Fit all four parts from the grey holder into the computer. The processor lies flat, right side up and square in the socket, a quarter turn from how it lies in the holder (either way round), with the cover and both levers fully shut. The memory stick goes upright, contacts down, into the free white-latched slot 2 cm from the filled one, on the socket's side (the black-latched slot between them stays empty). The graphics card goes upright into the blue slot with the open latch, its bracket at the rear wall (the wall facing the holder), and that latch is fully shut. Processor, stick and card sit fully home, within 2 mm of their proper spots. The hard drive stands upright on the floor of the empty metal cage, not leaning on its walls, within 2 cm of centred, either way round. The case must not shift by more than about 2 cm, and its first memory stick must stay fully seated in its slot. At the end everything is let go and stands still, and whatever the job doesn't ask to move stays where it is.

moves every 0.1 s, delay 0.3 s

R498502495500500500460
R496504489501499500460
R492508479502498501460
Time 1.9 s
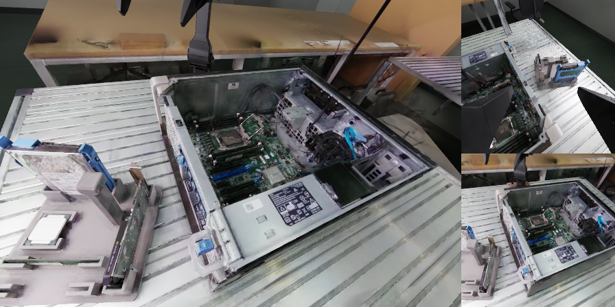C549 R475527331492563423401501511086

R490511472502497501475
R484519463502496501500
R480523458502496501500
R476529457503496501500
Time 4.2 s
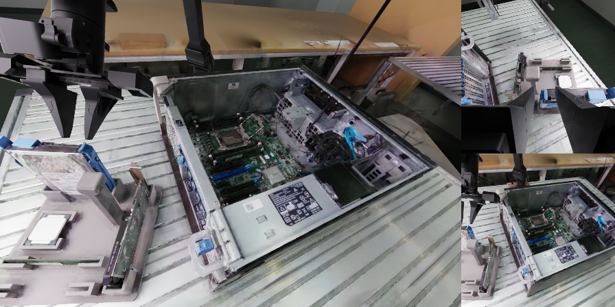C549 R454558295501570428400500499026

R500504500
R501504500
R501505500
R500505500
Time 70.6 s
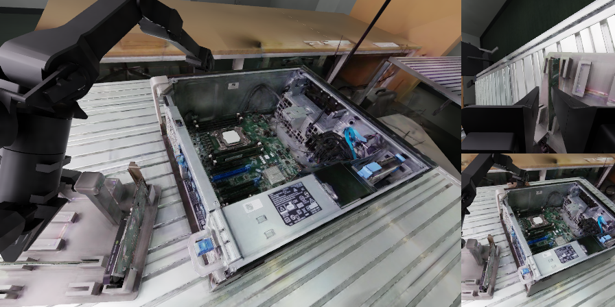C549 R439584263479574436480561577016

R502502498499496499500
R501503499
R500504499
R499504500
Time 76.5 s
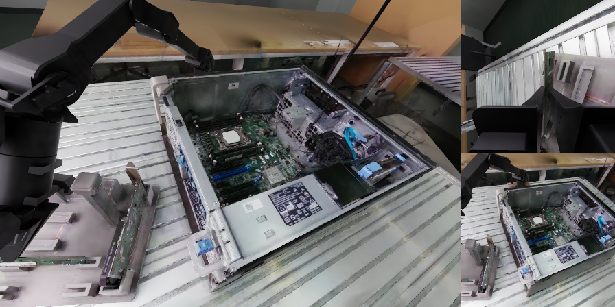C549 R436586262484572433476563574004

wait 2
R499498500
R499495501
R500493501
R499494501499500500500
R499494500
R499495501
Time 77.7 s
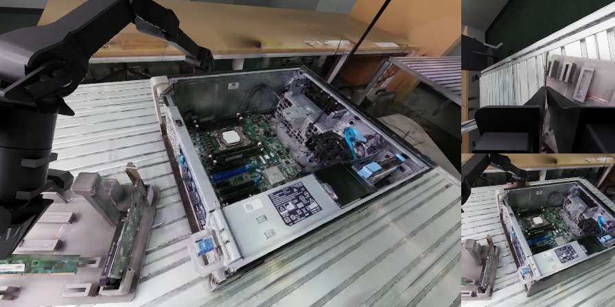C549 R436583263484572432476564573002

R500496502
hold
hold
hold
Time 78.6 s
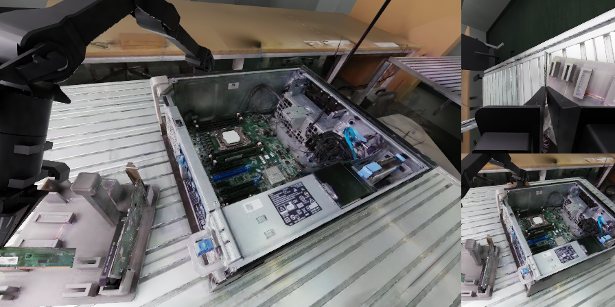C549 R435578264483571432474563573001

R488499533512499503499
R492502541515499500499
R496505546517500497499
R502509555520501494499
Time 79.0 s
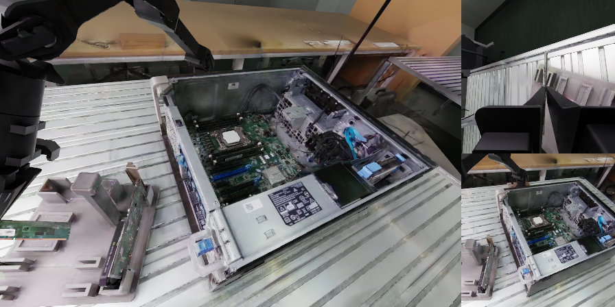C549 R430576274478577440468552579001

R508510561522502492499
R513509561522503490499
R517508559522503489499
R517506551518503491499
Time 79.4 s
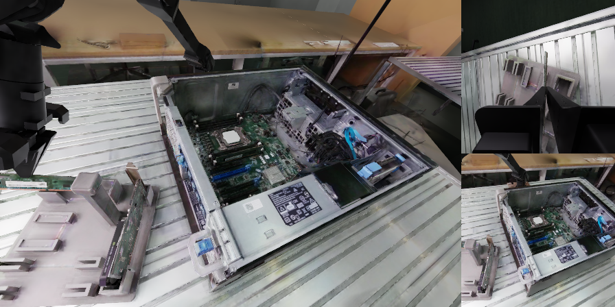C549 R429577293482590461470533590001

R515507544515502493499
R511511531511502495499
R508514522509501495499
R506515515506501497499
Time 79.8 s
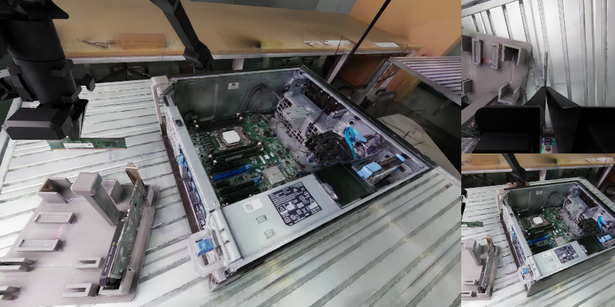C549 R435579316493599488476510597001

R505515510504501498499
R503520504
R501524499
R500521498
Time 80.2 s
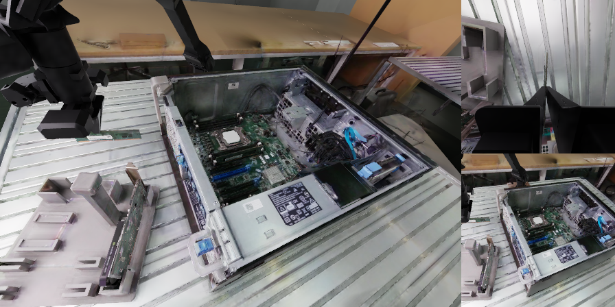C549 R439584324498600499478501598001

R501517498
R501509499
R500503500
hold
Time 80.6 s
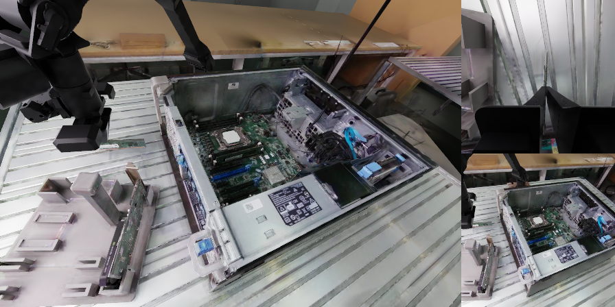C549 R439592324499600500478500598001

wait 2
R500503500
R500504499
R500505500
R500505500
R499505500
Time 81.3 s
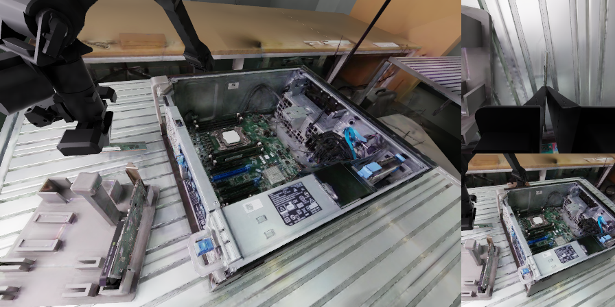C549 R440594324499600500478500598001

R499505500
R500504500
R500504500
R500504500
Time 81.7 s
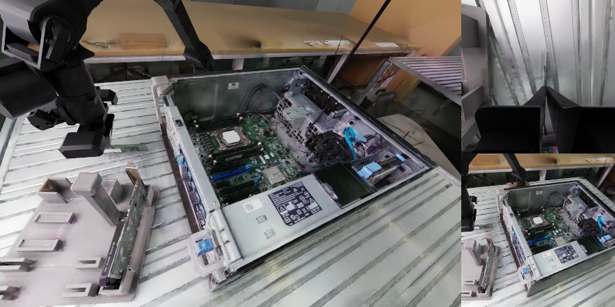C549 R440596324499600500478500598001

R500504500
R500500500
R500500500
hold
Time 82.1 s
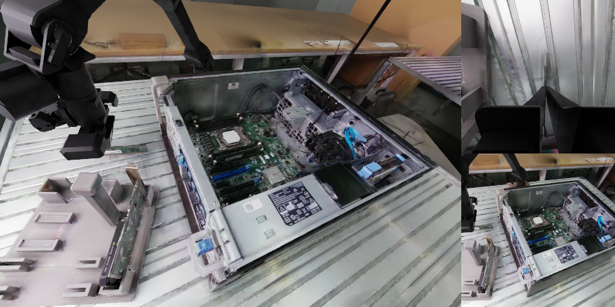C549 R439596324499600500478500598001

hold
R500501500500500500514
R499501500500500500508
R500501500500500500507
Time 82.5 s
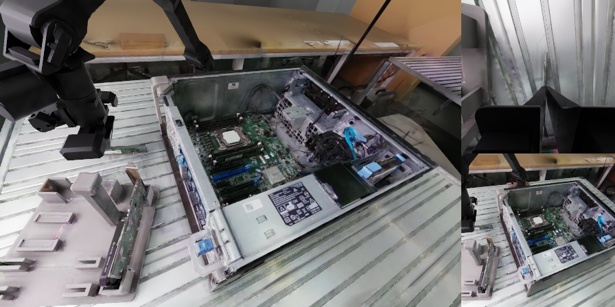C549 R439596324499600500478500598001

hold
hold
hold
R501502500
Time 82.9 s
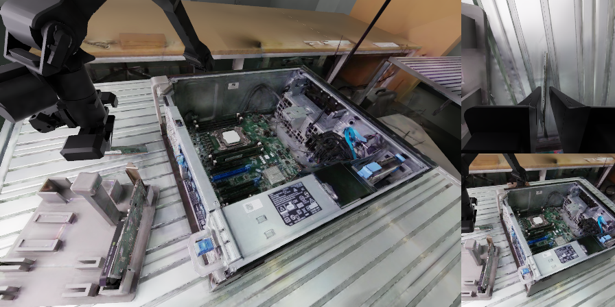C549 R439597324499600500478500598011

R502505500
R505505501
R508503502
R508502502
R508502502
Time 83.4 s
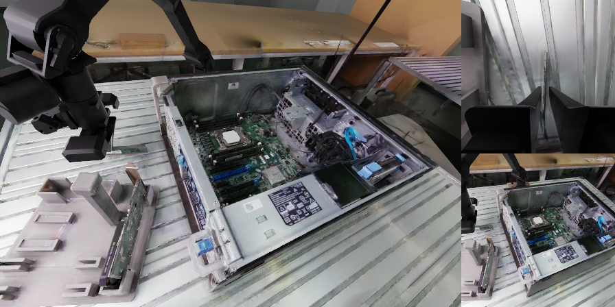C549 R440598324499600500478500598010

R506502501
R504502501
R501502501500500500490
R500500500500500500490
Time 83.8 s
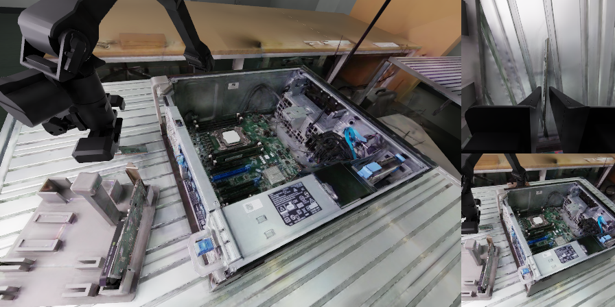C549 R443599325499600500478500598010

hold
hold
hold
hold
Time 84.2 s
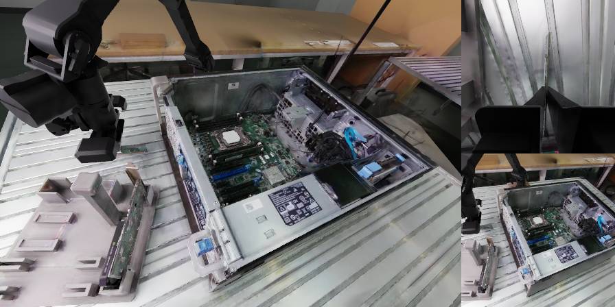C549 R444599325499600500478500598001

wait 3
R500493500
R501486500
R499471500499498500499
R498460499498497501499
R498446499497495502499
R498439499497494502499
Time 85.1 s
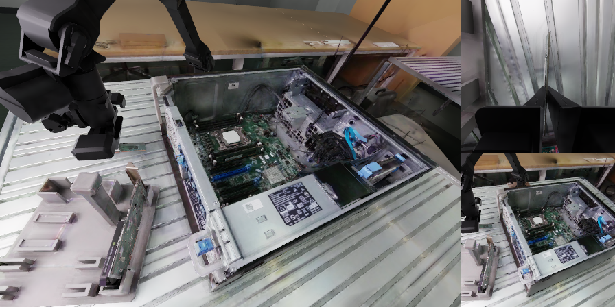C549 R443596325499600500478500598001

R502437498494494503499
R507440498492494504499
R512450496490495504499
R515457496490495504499
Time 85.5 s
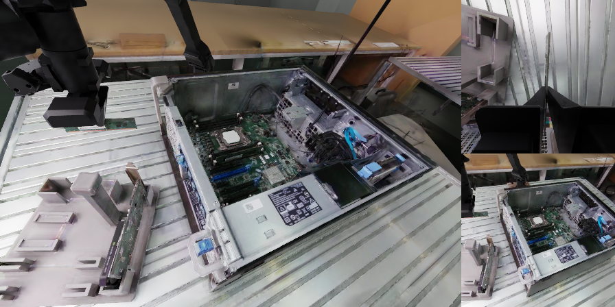C549 R443574324497600495472504596001

R521468495491496503499
R527473495492497502499
R536482495495497500499
R541489496497498498499
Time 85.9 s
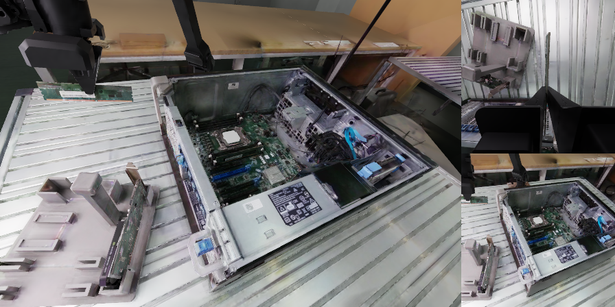C549 R447555322492598483465514593001

R551496498499498497499
R558499500501498496499
R563500504502497495499
R563500508501497495499
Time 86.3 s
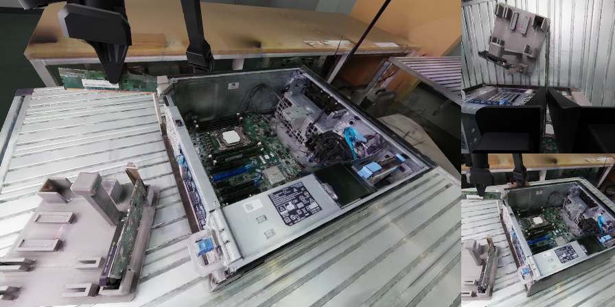C549 R462549320493597476461520590001

R559503511502498496499
R555506512503499497499
R549515511506499498499
R545521511508499498499
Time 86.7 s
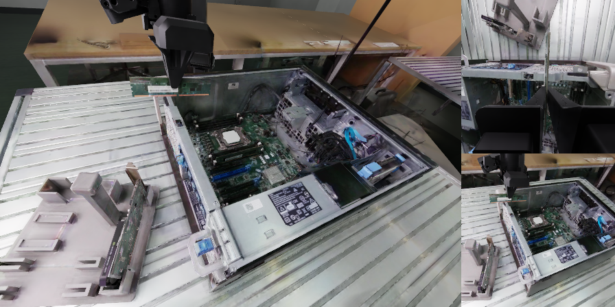C549 R486549322499598478459520589001

R538530508509500499499
R534535506509500501499
R527542503508501501499
R521547501507501501499
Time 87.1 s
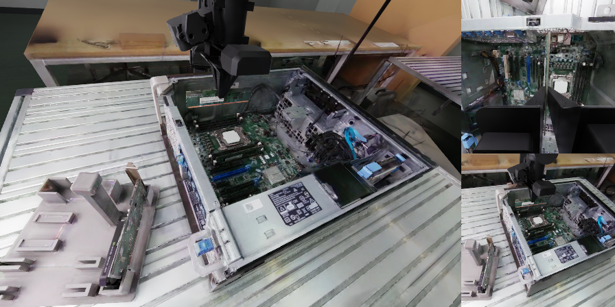C549 R506555327501599486458513590001

R512544500505501501499
R508540499503500501499
R504534499
R503532500
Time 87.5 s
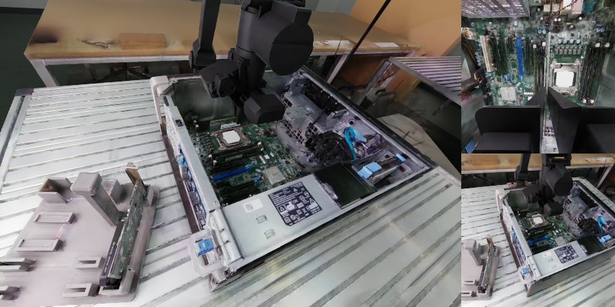C549 R515572328500600497459502591001

R501524500
R501518500
R500508499
R500503499
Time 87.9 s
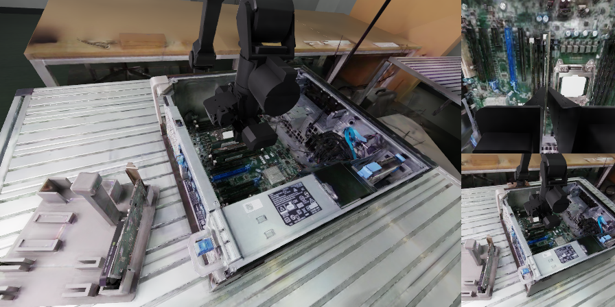C549 R517586329499600499459500591001

hold
hold
R501501501
R502502502
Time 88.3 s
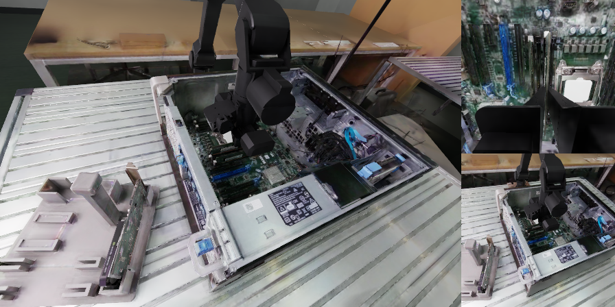C549 R517589329499600499459500591001

R502503502501500500499
R502502502
R501503501
R500504501
R500503500
R500504500
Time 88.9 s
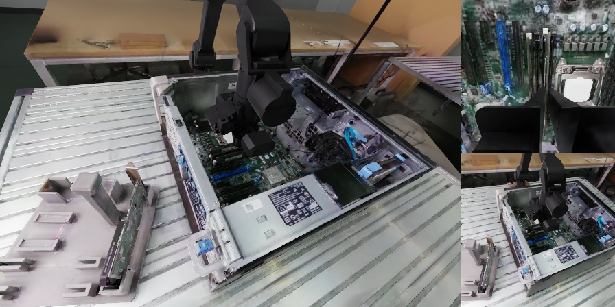C549 R518590329499600500459500591001

R500505500
R500500500
R500500500
hold
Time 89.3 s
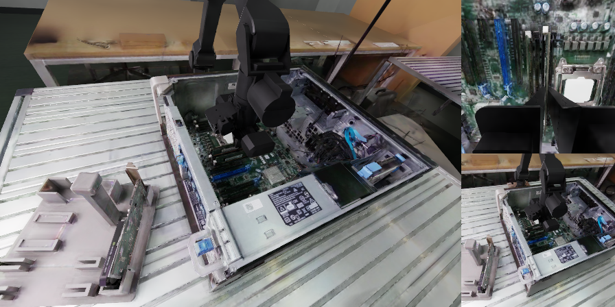C549 R518591329499600499459500591001

hold
hold
hold
hold
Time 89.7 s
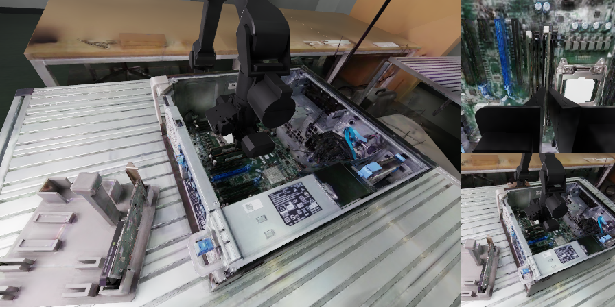C549 R518591329499600500459500591001

hold
R500501499
R501501498
R500501500
hold
R499502502
R499502502
R499503502
R499503500
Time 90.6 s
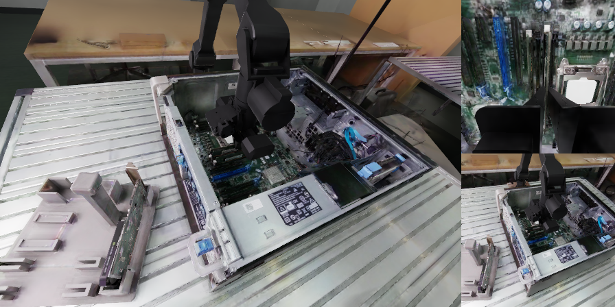C549 R518592329499600500459499591001

R500503500
R500503500
R500502501
R500501501
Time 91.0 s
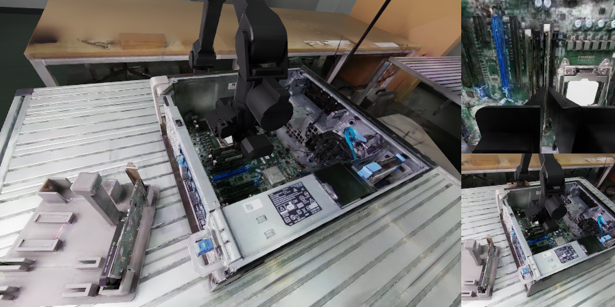C549 R518593329499600499459501591001

R499502501
R499501501
hold
R500501501
R500500500
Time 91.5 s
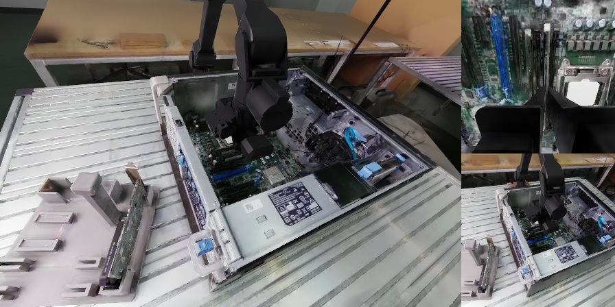C549 R518593329499600499459501591001

R500500500
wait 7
R499501501
R500501500
R500502500
R500502500
R499502501
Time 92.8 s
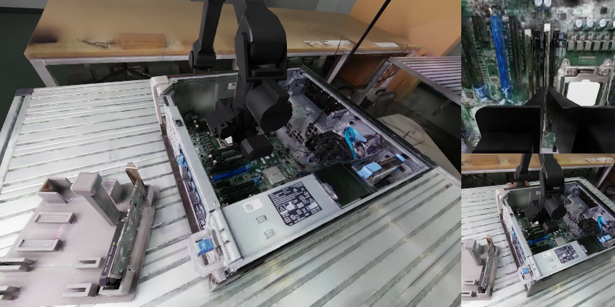C549 R518593329500600499459501591001

R499503502
R499503502
R499503501
R499503501
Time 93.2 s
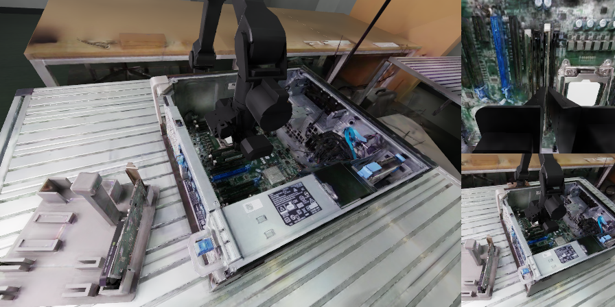C549 R518593329500600498459501591001

R500503501
R499503501
R500500500500500500499
hold
hold
R500499500
R500499500
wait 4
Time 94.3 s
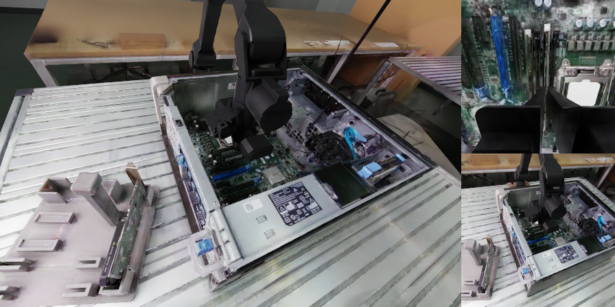C549 R518593329500600498459501591001

hold
R499500500500500500514
R500500500500500500510
R500500500500500500509
R501498499
R500498499
hold
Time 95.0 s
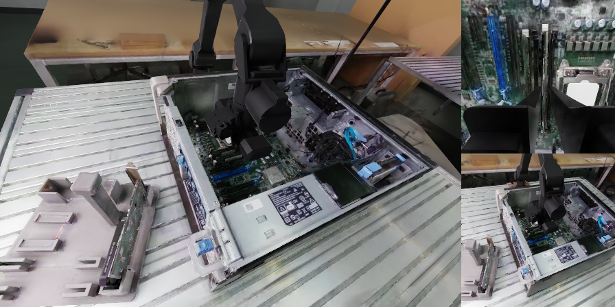C549 R517594330499600499459500591012

hold
hold
hold
hold
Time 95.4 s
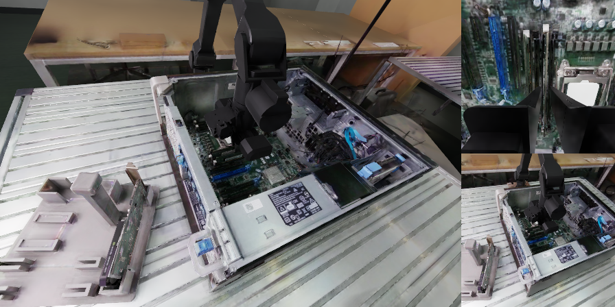C549 R517593329499600499459501591012

hold
R501495500
R501491500
R500487501
R499487500
R499484499500496500500
R499482499500493500500
R498473498500487501500
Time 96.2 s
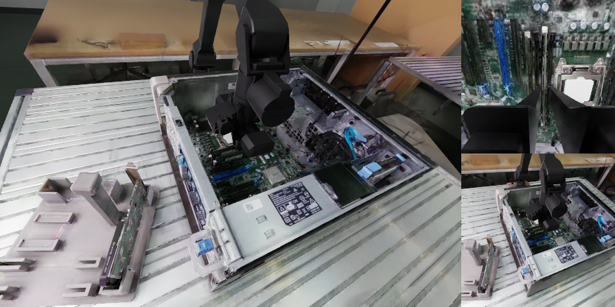C549 R518590330499600499459500591012

R498466497501484501500
R494461496499481501500
R491463496499480501500
R485466492496478501500
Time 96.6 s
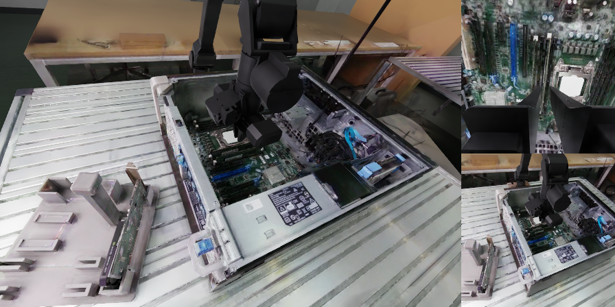C549 R517581328499600499448501586012

R481468490495477500500
R473472487493476501500
R469472484490476502500
R466474485489476504500
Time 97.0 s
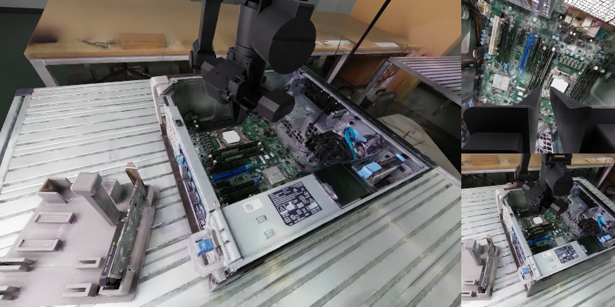C549 R513566326500600496426503567012

R465474486488477505500
R465479484489479505530
R464484481489481505530
R463492476490483505520
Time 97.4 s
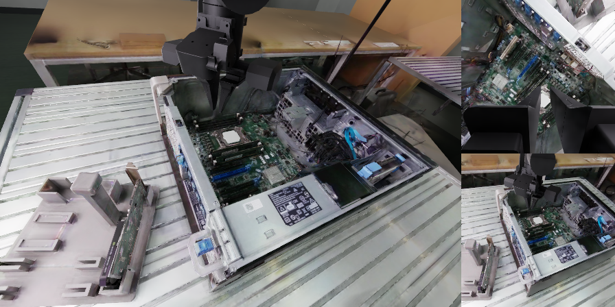C549 R501556320502599483408508538012

R462497470490485505500
R462503468491487504500
R464506469492489502500
R472512475495492501500
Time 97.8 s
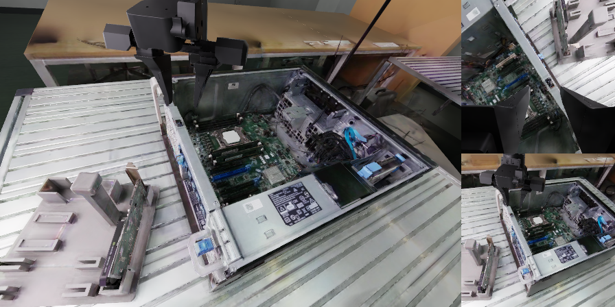C549 R487551311503595469401507512040

R478514479497494501500
R485515484499495501500
R488514487500496501500
R493518491502498500500
